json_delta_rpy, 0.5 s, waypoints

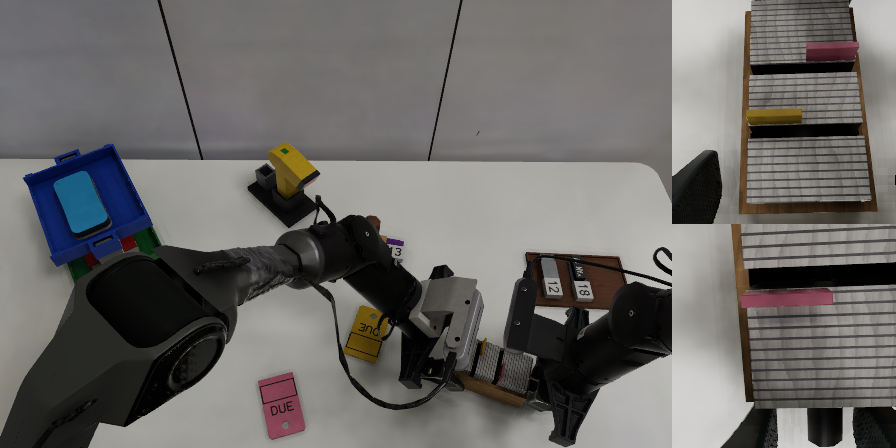R 229 -239 23, 7 16 -98, 93 -37 0, 31. L 270 -144 38, -27 -65 -71, -93 37 1, 76. Camera -2 20 688, 59 -1 -80, -2 -100 0

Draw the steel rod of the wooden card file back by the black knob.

{"right": {"position": {"x": 1.1, "y": -1.0, "z": -3.1}, "rotation": {"roll": -0.2, "pitch": 0.0, "yaw": 0.0}, "grip": 0.00}, "left": {"position": {"x": -0.5, "y": -3.5, "z": -1.0}, "rotation": {"roll": -0.3, "pitch": -0.4, "yaw": 0.0}, "grip": 0.21}}
